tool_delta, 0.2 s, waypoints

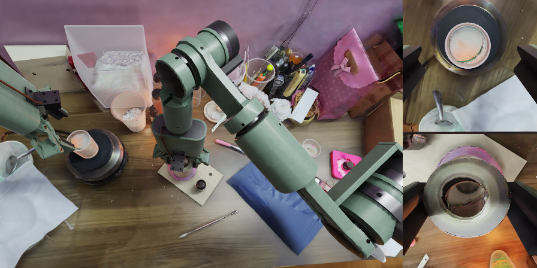R -21 556 178, 0 100 -1, -99 0 13, 57. L -256 429 197, 12 99 5, 39 0 -92, 69. Camera 626, 5 91 42, 100 -5 0

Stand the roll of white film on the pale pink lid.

R500500501500500500518 L500500500500500500501
